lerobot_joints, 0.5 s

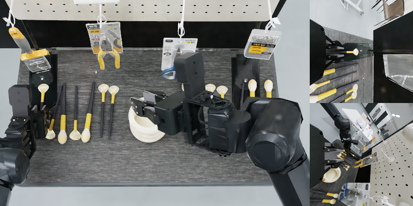R joints -31 -20 26 -108 -78 68 -22, 489 34 305, 44 71 -55, 62 -68 -39, 27. L joints -14 22 -11 -71 29 38 7, 567 334 19, 70 3 -71, 5 -100 0, 20. Camera 132 -9 1143, 39 2 -92, 5 -100 0
{"right_j1.pos": -31.1, "right_j2.pos": -20.4, "right_j3.pos": 25.8, "right_j4.pos": -107.9, "right_j5.pos": -77.9, "right_j6.pos": 67.9, "right_j7.pos": -21.7, "right_grip.pos": 25, "left_j1.pos": -14.4, "left_j2.pos": 21.9, "left_j3.pos": -11.1, "left_j4.pos": -71.2, "left_j5.pos": 28.9, "left_j6.pos": 37.8, "left_j7.pos": 6.9, "left_grip.pos": 18}

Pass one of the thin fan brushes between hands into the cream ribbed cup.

{"right_j1.pos": -31.1, "right_j2.pos": -20.4, "right_j3.pos": 25.8, "right_j4.pos": -107.9, "right_j5.pos": -77.9, "right_j6.pos": 67.9, "right_j7.pos": -21.7, "right_grip.pos": 24, "left_j1.pos": -14.5, "left_j2.pos": 21.9, "left_j3.pos": -11.2, "left_j4.pos": -71.2, "left_j5.pos": 28.9, "left_j6.pos": 37.9, "left_j7.pos": 6.9, "left_grip.pos": 0}
